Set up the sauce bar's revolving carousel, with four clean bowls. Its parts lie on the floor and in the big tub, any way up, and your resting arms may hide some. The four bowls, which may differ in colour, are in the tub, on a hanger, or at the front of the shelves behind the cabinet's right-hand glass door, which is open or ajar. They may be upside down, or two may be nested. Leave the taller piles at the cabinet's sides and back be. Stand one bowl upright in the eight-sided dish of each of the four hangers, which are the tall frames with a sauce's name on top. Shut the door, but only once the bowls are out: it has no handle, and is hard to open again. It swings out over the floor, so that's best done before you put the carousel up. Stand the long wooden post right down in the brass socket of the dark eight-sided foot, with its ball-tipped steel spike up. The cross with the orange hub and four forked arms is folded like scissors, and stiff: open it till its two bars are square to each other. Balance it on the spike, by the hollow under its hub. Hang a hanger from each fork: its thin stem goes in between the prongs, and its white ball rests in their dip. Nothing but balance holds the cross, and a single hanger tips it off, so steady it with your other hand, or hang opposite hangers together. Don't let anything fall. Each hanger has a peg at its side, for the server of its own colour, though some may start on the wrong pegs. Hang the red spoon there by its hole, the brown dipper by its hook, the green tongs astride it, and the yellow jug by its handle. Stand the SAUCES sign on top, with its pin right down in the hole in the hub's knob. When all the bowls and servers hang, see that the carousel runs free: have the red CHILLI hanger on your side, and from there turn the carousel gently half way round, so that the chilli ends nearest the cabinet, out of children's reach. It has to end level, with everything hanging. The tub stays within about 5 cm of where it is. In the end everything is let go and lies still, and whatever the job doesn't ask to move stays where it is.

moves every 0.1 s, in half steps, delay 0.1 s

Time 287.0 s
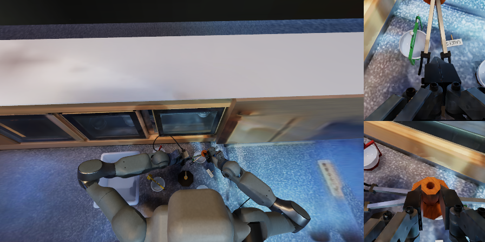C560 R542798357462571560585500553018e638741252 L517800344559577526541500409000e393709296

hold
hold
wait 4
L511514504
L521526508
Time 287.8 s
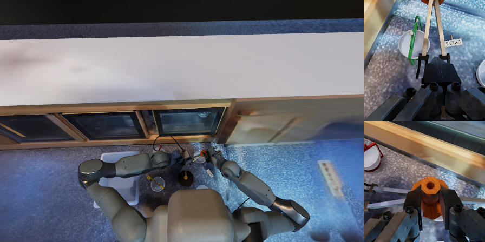C560 R541797357462570560585500553018e638741253 L517800344559577526541500409000e394709296

Re516472516 L523534504
Re519464523 L520534505
L518530506
L515526506e521502519
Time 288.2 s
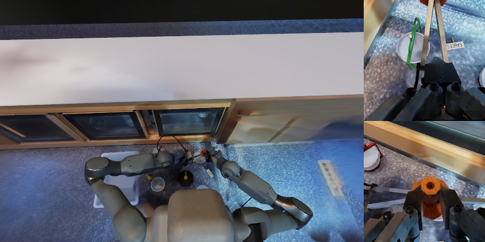C560 R541797357462570560585500553018e640737256 L522805346559576526541500409000e398712300

Re510476515 L515526506e523500520
Re514468520 L514524508
R502500501500486500490 L506514510501508498500
R498500499500474500490 L497508510500516500500
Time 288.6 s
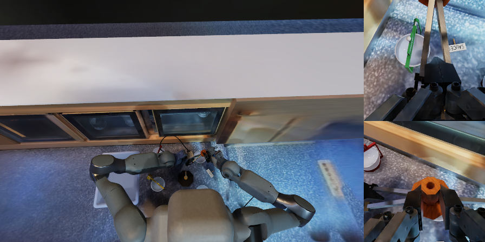C560 R540797357460570559583501555018e642732258 L525810347560576525539500408000e402713304

R509502505501472498490 L487504518501518503500
R503502502500470500490e515456518 L490500524502518501500
R503504499500470500490e511460520 L489502526502518501500
R502504501500470500490 L490502524502518501500
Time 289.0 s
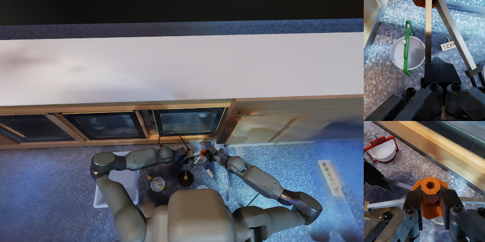C560 R540796357448570550570500572018e645725260 L525810348563576516526499403000e404710306

R502504501498470499490 L490502524502518501500
R502502501498472499490 L492500525502518501500
R502502501500472500490 L492500525502518501500
R500502500500470500490 L491500527503518502500
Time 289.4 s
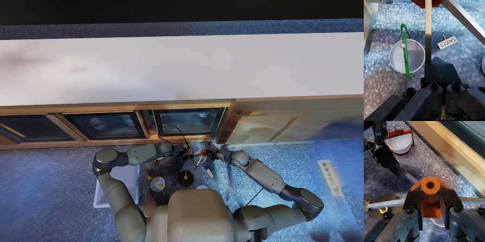C560 R540796357439570537552500585018e645722264 L525810351565576506511499401000e407708309

R500504500498470499490 L492502525503518502500
R502502501500470500490 L494500526502518501500
R502502501499470502490 L495500525502518501500
R500502500497470501490 L496500527502518501500
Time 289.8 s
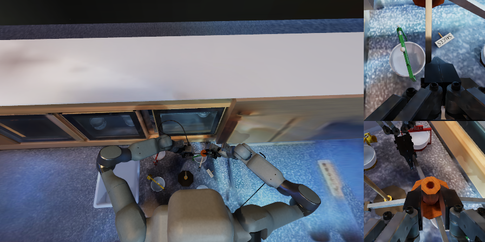C560 R540797356432570522531500595018e643723269 L524810354565576497496499400000e412706313

R501502503500480500490 L494502522502512501500
R501502503500488500490 L495502520502506501500
R499504497498492499490 L495502509
R497502498 L498502508
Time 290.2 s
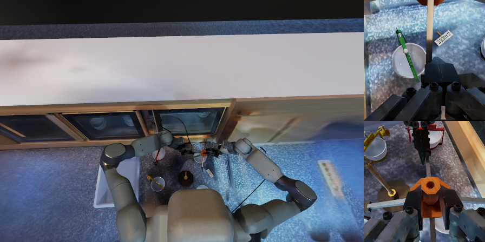C560 R540797356430570513518499598018e642724273 L524810356565576492488499401000e415706315

R497502498 L498500503
R496502495 L498500503
R496502495
R496502495
R496502495
R496502495
R498500496
R498500496
R498500496
R498500496
R498500496
R498500496
R498500496
L482480499500494500500
L464460495500486500500
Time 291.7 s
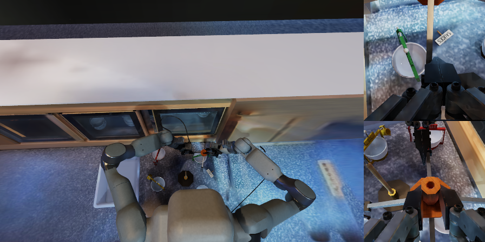C560 R540797356430570512517500599018e641724274 L523810357564576492488499401000e414705314

R490500482500502500490 L451448492501486498500
R480500467 L451448481501490498500
R465500440500506500490 L440458476
R452498423502508501490 L430464477
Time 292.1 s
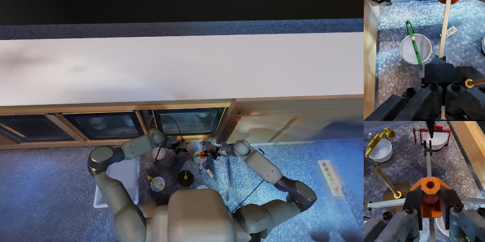C560 R536797351430570513518501598018e642724271 L512801357565576500498501400000e403700307

R445498412500506500490 L422470482e445494447
R445496415500506500490 L421470484e446498445
R461496436 L460480488
R474498453 L494494490
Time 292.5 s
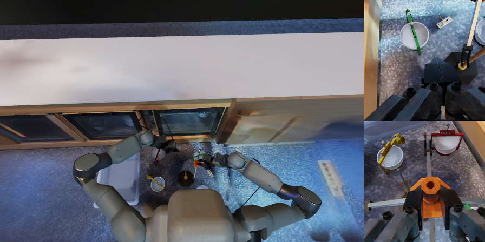C560 R525796335430570516523501597018e644722266 L496795356564577500499501400000e393697298

R493500484 L510498487
L510500487
R507502508 L510500487
R507502508 L506500490
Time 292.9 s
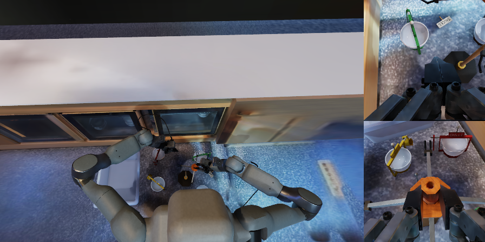C560 R523796330430570515523501597018e645722264 L496794356564576500499501400000e392697297

R505502507 L505500491
R505502507 L504500493
R505502507 L503500495
R505502507 L503500495
R505502507 L503500495
R502500504 L503500495
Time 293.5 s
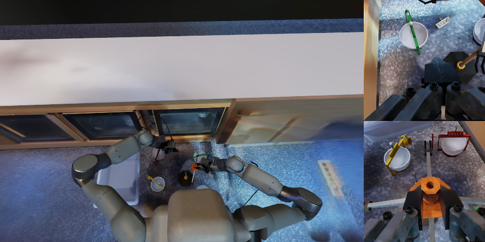C560 R523796331430570516523501597018e645722264 L496794355565576499498501400000e392697297

L503500495
L503500495
L502502497
hold
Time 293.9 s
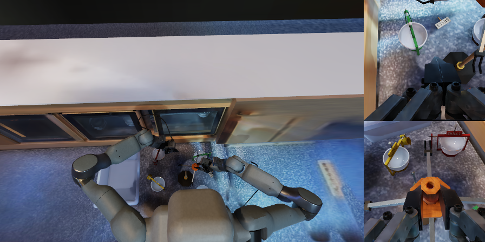C560 R523796331430570516523501597018e645723265 L496794355565576499498501400000e392697297

hold
R475500495
R452500491
R454496487
R465498489
R467500492
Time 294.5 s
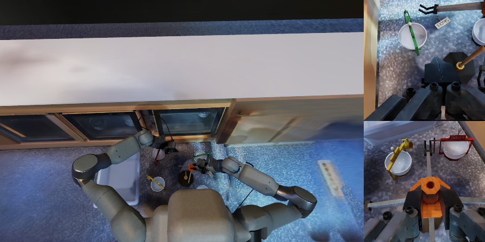C560 R517796330431570517524500597018e642727267 L496794355565576499498500400000e392697297

R464498490
R472498493e491502527
R481498496e495492525
R486502496
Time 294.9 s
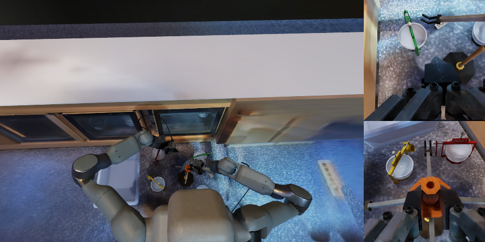C560 R511796328431570517524501597018e640729270 L496794355565576499498500400000e392697297

R486506496
R488510497
R489512498
R489514496e495496520
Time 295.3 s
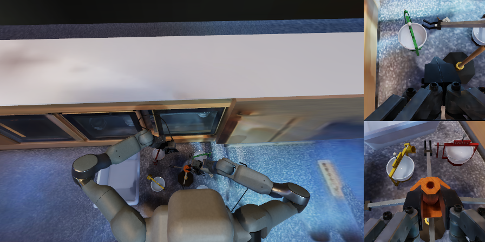C560 R509797328430570517523500597018e639729272 L496794355565576499498500400000e392697297

R491512495e497490521
R496504500
hold
hold
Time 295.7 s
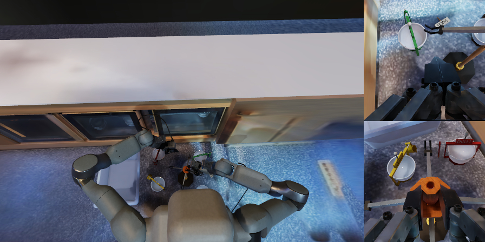C560 R508799327430570516523500597018e639729274 L496794354565576499498500400000e392697297

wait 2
R497506501
R498512499
R501514498
R501514498
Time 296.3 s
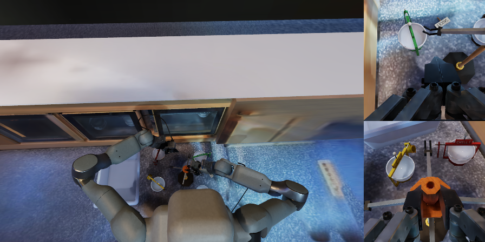C560 R508800328430570517523500597018e639729275 L496794354565576499498500400000e392697297

R499514497e499492513
R499514497e498488515
R503512499
R503510502
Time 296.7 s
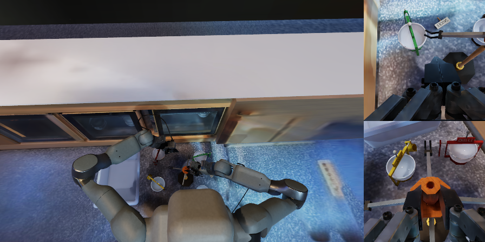C560 R507803327430570516523501597018e639728276 L496794354565576499498500400000e392697297

R502510501
R500510500
R499512497
R502512497e498494511
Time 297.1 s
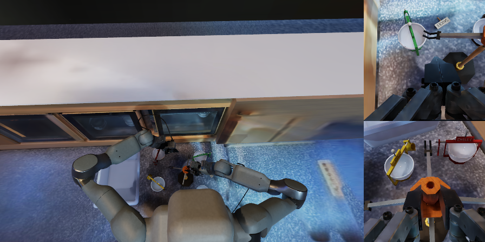C560 R507804328430569517523500597018e638728277 L496794354565576499498500400000e392697297

R500500500
R500500500500500500490
R501498498
R501500498
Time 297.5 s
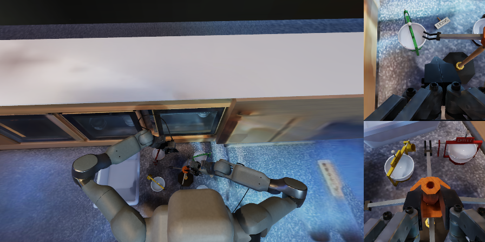C560 R507804328430569517523500597018e638727278 L496794354565576499498500400000e392697297

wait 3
R500500496
R501500494
R503500495
R503500495
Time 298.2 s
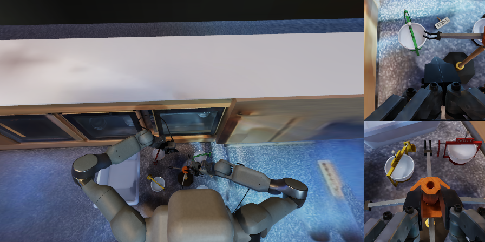C560 R507803328429569517523500597018e639727277 L496794354565576499498500400000e392697297

R502502497
hold
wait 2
R501500498500500500514 L500500500500500500540
R501500498500500500514 L500500500500500500540
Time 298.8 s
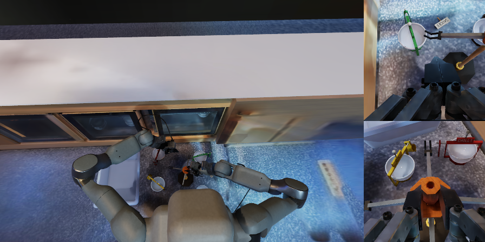C560 R507803327429569517523500597018e639727277 L496794354565576499498500400000e392697297

R501500498500500500512 L500500500500500500540
L500498500500500500540
L500500500500500500540
L500500500500500500532
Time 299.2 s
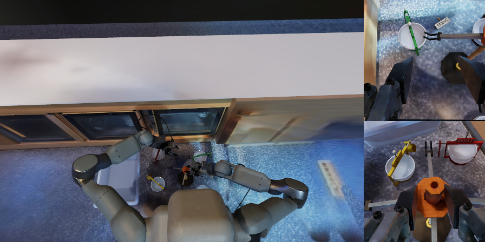C560 R507803327429569517523500597031e639726277 L496794354565576499498500400051e392697297

L500500500500500500517
L500500500500500500506
hold
hold
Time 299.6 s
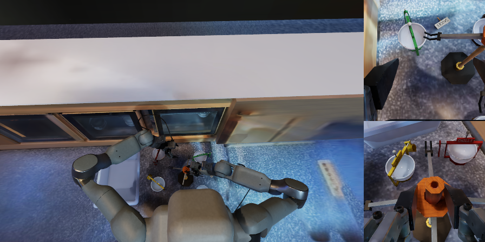C560 R507803327429569517523500597031e639726276 L496794354565576499498500400083e392697296

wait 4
R513488498 L490508489501494498500
R526474495 L482518480501488498500
R539462493 L463538455500480496500
R542458492 L456550440501476494500
R548484482 L443564423500472493500
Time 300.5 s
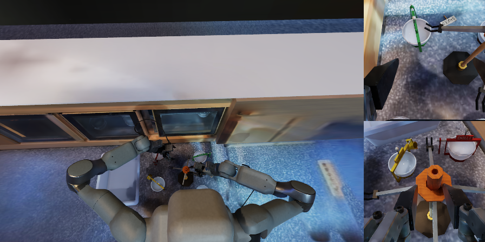C560 R514799325430569517523501597031e643721272 L491799351566575509510503401083e386699288

R549508471 L444564417502468489500
R558540453 L449560421501470491500e459526404
R563554444498498499500 L456554428500474493500
R567562442 L465540445502478492500
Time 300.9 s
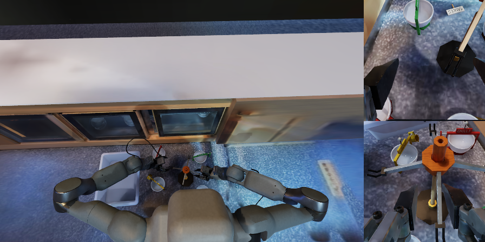C560 R524802319429568518523499597031e648712263 L479812338566570525532504405083e377703270

R566562446 L463542448501480494500
R565560448 L455550442500476493500
R565560448497500498500 L449556433500472493500
R573566443 L436570419500466493500
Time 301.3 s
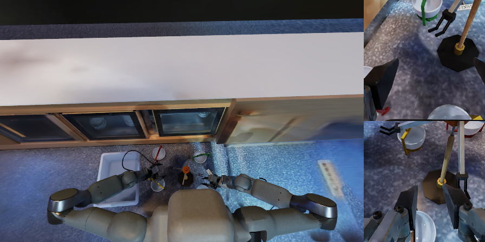C560 R536812309429568517522499598031e650707256 L472819330565566537546504411083e374705261

R577570439497500498500 L431576411501462491500
R568576447 L430580410500464493500
R554574460 L433574417499468495500
R531578479 L446562429499474495500e505540487
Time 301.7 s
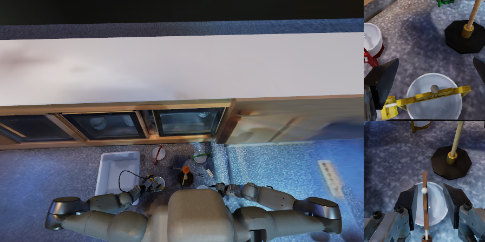C560 R550826297429569516522500598031e651705253 L457833314556560557570502429083e374709255

R516584488499498497500 L453556438500476496500e508544486
R504568498 L464540458502482497500
R504550500 L477530468499488497500
R503526502 L486514487500494500500
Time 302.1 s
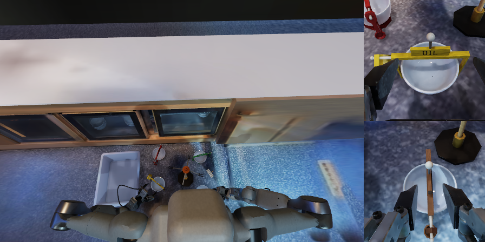C560 R553840295430570515521500598031e649712256 L449843304549558566580500441083e375716253

R502510501 L497506494
hold
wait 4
R480516502 L512516519
R466528506500502500500 L522528534
